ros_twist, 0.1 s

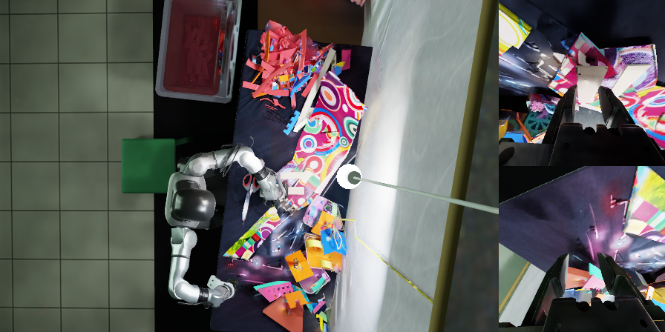R 217 -352 94, 25 -7 -97, 27 96 0, 42. L 374 83 45, 40 6 -91, -16 99 0, 31. Camera 258 211 2006, -3 -2 -100, 99 16 -3

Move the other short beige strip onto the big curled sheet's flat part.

right_twist: {linear: {x: 0.000, y: 0.000, z: 0.000}, angular: {x: 0.00, y: 0.00, z: 0.00}}
right_gripper: {position: 0.042}
left_twist: {linear: {x: 0.001, y: -0.001, z: -0.031}, angular: {x: -0.02, y: 0.00, z: -0.01}}
left_gripper: {position: 0.021}
